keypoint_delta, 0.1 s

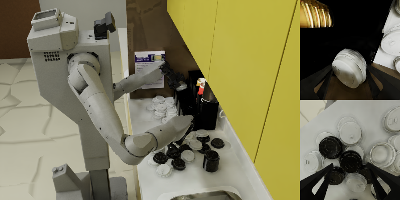R 132 1229 1327, -32 94 15, 44 1 90, 89. L 219 1179 1898, 56 82 13, -81 57 -11, 80. Camera 1305, 0 56 83, 100 0 0

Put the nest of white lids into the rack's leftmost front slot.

R500500500498500496502500504 L500508499503498501495504500
